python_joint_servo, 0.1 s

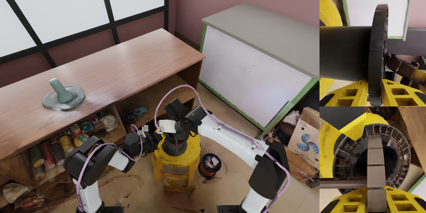R joints 43 103 92 -56 9 -50, 330 -40 234, 39 15 -91, 92 -2 39, 12. L joints -30 110 31 67 29 -85, 327 25 158, 49 -85 -19, 11 -15 98, 15. Camera -61 23 905, 62 2 -78, -1 -100 -3
right.servo_j([0.749, 1.803, 1.604, -0.969, 0.153, -0.867])
right.gripper.move(0.012)
left.servo_j([-0.526, 1.914, 0.532, 1.165, 0.513, -1.478])
left.gripper.move(0.015)

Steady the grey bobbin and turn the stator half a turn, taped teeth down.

right.servo_j([0.807, 1.921, 1.872, -1.165, 0.374, -0.757])
right.gripper.move(0.000)
left.gripper.move(0.000)
